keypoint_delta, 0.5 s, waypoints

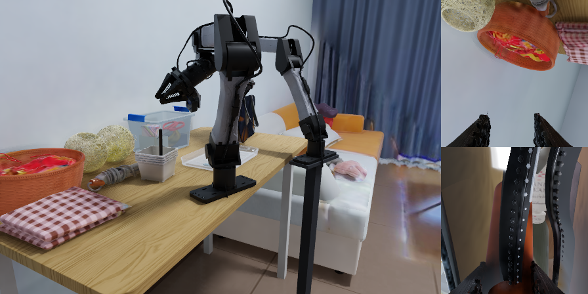R 86 164 1459, -22 98 3, 91 22 -34, 28. L -172 102 919, -80 54 -26, 51 36 -78, 32. Camera 349, 0 26 96, 100 0 0

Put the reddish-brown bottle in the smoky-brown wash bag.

R482540505567515484517496502 L500500500502502497498498504
